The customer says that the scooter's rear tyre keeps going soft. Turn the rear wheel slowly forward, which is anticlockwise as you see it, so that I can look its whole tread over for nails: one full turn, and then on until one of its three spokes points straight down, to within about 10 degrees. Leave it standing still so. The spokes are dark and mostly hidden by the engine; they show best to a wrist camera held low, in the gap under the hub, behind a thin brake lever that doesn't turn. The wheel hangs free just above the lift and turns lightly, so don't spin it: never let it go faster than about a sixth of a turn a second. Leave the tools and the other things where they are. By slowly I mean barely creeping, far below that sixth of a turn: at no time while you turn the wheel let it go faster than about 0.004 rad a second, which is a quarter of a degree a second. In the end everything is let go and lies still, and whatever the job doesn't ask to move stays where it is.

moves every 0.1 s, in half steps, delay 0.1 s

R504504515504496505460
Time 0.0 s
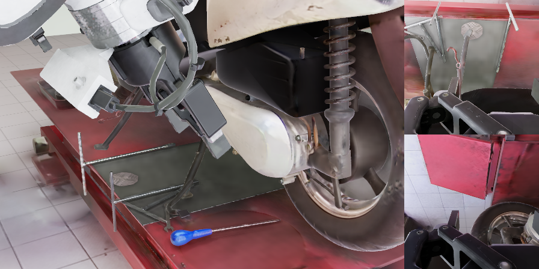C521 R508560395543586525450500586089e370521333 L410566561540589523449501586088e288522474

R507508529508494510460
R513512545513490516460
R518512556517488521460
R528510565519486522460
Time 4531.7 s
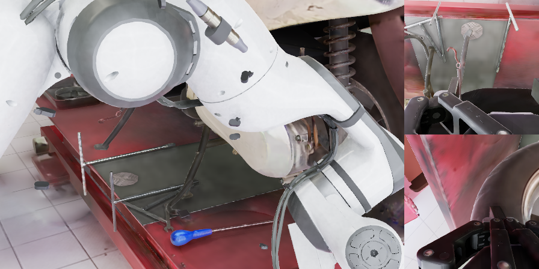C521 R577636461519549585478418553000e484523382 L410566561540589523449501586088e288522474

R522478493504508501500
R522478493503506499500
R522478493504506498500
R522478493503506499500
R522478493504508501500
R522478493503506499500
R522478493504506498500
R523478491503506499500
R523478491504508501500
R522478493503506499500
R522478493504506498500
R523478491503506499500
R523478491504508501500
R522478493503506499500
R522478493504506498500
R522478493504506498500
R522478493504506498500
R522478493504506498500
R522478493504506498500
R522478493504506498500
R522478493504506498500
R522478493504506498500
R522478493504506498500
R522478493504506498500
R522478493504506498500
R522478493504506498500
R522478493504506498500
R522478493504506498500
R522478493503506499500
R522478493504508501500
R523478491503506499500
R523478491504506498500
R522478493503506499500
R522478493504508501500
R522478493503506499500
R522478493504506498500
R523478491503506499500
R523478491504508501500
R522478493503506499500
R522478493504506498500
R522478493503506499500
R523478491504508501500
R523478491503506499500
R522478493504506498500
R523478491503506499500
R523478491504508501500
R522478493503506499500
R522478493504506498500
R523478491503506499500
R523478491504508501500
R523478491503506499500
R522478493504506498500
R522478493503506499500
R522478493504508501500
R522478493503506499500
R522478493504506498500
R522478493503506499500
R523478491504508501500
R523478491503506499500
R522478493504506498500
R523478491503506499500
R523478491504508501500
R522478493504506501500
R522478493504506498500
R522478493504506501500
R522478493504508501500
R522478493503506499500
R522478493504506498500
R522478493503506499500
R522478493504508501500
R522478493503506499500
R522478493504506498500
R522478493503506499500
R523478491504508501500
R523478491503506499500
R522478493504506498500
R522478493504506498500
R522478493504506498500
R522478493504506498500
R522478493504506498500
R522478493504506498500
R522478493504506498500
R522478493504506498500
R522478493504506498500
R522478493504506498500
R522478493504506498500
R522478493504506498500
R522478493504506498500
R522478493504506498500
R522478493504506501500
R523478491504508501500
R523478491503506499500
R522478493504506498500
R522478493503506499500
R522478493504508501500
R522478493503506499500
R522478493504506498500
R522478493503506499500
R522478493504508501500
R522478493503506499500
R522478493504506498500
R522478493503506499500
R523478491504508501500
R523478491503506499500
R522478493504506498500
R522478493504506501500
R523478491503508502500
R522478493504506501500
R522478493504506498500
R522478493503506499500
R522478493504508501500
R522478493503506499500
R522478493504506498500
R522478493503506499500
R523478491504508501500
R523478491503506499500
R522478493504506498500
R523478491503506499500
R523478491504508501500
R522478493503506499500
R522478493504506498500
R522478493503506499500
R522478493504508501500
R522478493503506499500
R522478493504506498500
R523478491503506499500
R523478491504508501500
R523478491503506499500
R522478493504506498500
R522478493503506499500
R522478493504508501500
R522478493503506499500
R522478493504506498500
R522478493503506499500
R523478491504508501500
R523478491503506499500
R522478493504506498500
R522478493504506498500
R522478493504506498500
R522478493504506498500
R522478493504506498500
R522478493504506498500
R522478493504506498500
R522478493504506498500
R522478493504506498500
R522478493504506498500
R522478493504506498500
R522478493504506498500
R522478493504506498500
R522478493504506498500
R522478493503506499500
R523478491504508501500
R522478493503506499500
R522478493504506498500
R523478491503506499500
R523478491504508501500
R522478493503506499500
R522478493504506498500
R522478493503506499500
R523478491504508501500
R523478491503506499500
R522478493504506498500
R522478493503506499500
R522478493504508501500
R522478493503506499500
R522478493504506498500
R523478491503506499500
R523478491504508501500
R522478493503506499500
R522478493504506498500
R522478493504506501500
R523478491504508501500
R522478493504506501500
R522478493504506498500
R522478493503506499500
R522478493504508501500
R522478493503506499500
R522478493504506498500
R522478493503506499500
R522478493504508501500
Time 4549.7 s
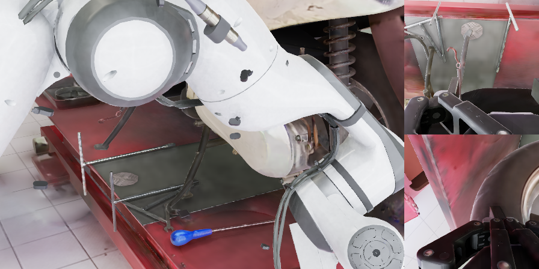C521 R577635461519549585478418553000e484523381 L410566561540589523449501586088e288522474

R522478493503506499500
R522478493504506498500
R522478493503506499500
R522478493504508501500
R522478493503506499500
R522478493504506498500
R523478491503506499500
R523478491504508501500
R522478493503506499500
R522478493504506498500
R522478493503506499500
R522478493504508501500
R522478493503506499500
R522478493504506498500
R523478491503506499500
R523478491504508501500
R522478493503506499500
R522478493504506498500
R522478493504506498500
R522478493504506498500
R522478493504506498500
R522478493504506498500
R522478493504506498500
R522478493504506498500
R522478493504506498500
R522478493504506498500
R522478493504506498500
R522478493504506498500
R522478493504506498500
R522478493504506498500
R522478493504506498500
R522478493504506501500
R522478493504508501500
R522478493503506499500
R522478493504506498500
R522478493503506499500
R522478493504508501500
R522478493503506499500
R522478493504506498500
R522478493503506499500
R522478493504508501500
R523478491503506499500
R522478493504506498500
R522478493503506499500
R522478493504508501500
R522478493504506501500
R522478493504506498500
R522478493504506501500
R522478493503508502500
R522478493503506499500
R522478493504506498500
R522478493503506499500
R522478493504508501500
R522478493503506499500
R522478493504506498500
R522478493503506499500
R522478493504508501500
R522478493503506499500
R522478493504506498500
R523478491503506499500
R523478491504508501500
R522478493503506499500
R522478493504506498500
R522478493503506499500
R522478493504508501500
R522478493503506499500
R522478493504506498500
R522478493503506499500
R523478491504508501500
R523478491503506499500
R522478493504506498500
R522478493503506499500
R522478493504508501500
R522478493503506499500
R522478493504506498500
R523478491503506499500
R523478491504508501500
R522478493503506499500
R522478493504506498500
R522478493504506498500
R522478493504506498500
R522478493504506498500
R522478493504506498500
R522478493504506498500
R522478493504506498500
R522478493504506498500
R522478493504506498500
R522478493504506498500
R522478493504506498500
R522478493504506498500
R522478493504506498500
R522478493504506498500
R522478493503506499500
R522478493504508501500
R522478493503506499500
R522478493504506498500
R522478493503506499500
R522478493504508501500
R522478493503506499500
R522478493504506498500
R523478491503506499500
R523478491504508501500
R522478493503506499500
R522478493504506498500
R522478493503506499500
R522478493504508501500
R522478493503506499500
R522478493504506498500
R522478493503506499500
R522478493504508501500
R522478493503506499500
R522478493504506498500
R523478491503506499500
R523478491504508501500
R522478493504506501500
R522478493504506498500
R522478493503506499500
R522478493504508501500
R522478493503506499500
R522478493504506498500
R522478493503506499500
R522478493504508501500
R522478493503506499500
R522478493504506498500
R522478493503506499500
R522478493504508501500
R522478493503506499500
R522478493504506498500
R522478493503506499500
R522478493504508501500
R522478493503506499500
R522478493504506498500
R522478493503506499500
R523478491504508501500
R522478493503506499500
R522478493504506498500
R523478491504506501500
R523478491504508501500
R522478493503506499500
R522478493504506498500
R522478493504506498500
R522478493504506498500
R522478493503506499500
R522478493503506499500
R522478493504506498500
R522478493503506499500
R522478493503506499500
R522478493503506499500
R522478493503506499500
R522478493503506499500
R521480495503506499500
R522480496503506499500
R522480496503506499500
R522480496504508501500
R522480496503508502500
R522480496504508501500
R522480496504506498500
